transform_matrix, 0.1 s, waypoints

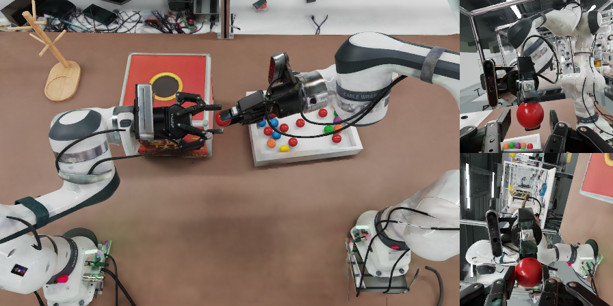R 240 -7 476, -19 97 -14, 18 -10 -98, 35. L 241 12 473, 1 -100 0, -98 -1 -17, 51. Camera -73 23 1027, 38 -5 -92, -9 -100 2
right matrix: 0.965 0.177 -0.194 0.240 0.214 -0.104 0.971 -0.007 0.152 -0.979 -0.139 0.476; gripper: 0.035
left matrix: -0.175 -0.985 0.014 0.241 -0.005 -0.013 -1.000 0.012 0.985 -0.175 -0.003 0.473; gripper: 0.051

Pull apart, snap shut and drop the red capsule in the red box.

right matrix: 0.964 0.180 -0.196 0.239 0.217 -0.103 0.971 -0.009 0.154 -0.978 -0.139 0.476; gripper: 0.000
left matrix: -0.173 -0.985 0.011 0.239 -0.002 -0.011 -1.000 0.015 0.985 -0.173 0.000 0.473; gripper: 0.052
